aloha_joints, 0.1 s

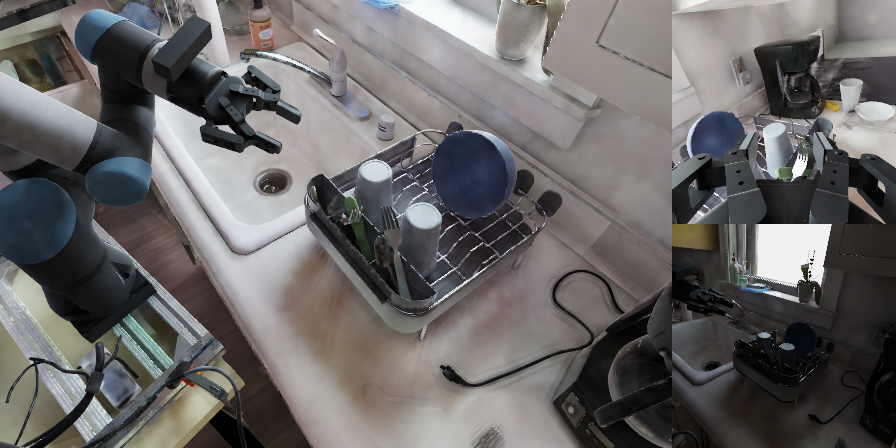R joints -217 -103 153 -211 -124 21, 304 -237 310, 29 -92 -27, -95 -25 -17, 50. Camera 5 -588 683, 47 39 -79, 64 -77 0
[-3.795, -1.792, 2.663, -3.680, -2.159, 0.360, 0.59]

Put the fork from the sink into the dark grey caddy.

[-3.791, -1.797, 2.658, -3.675, -2.163, 0.361, 0.58]
